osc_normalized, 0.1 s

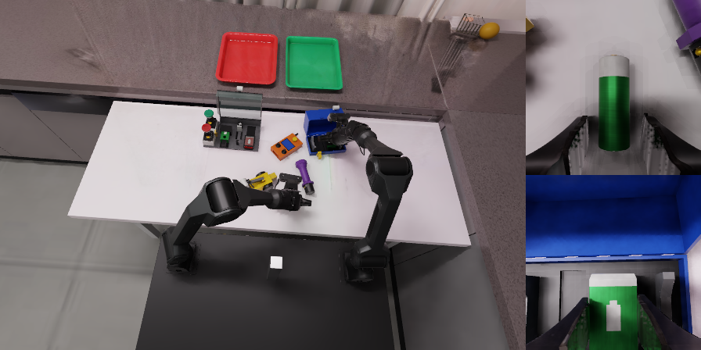R 491 -232 44, 45 16 -88, 18 -98 -9, 34. L 227 -59 16, 41 -5 -91, -12 -99 0, 39. Camera -179 37 995, 46 0 -89, 5 -100 2

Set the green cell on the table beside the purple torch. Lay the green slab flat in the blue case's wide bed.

[-0.001, -0.001, -0.019, 0.000, 0.000, 0.000, 1.00, -0.014, 0.002, 0.055, 0.000, 0.000, 0.000, 0.20]
